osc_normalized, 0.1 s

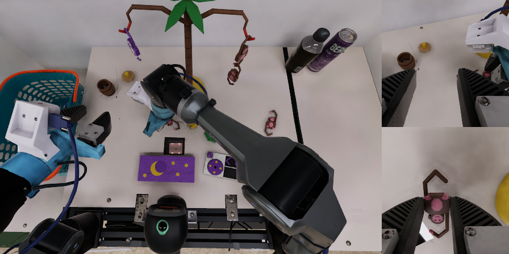R 321 63 50, 5 14 -99, 86 -50 -3, 31. L 279 206 202, 79 -22 -57, -28 -96 -2, 47. Camera 140 -27 583, 28 1 -96, 1 -100 -1

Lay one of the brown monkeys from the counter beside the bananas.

[-0.006, -0.007, -0.037, 0.000, 0.000, 0.000, 0.45, 0.000, 0.000, 0.000, 0.000, 0.000, 0.000, -0.03]
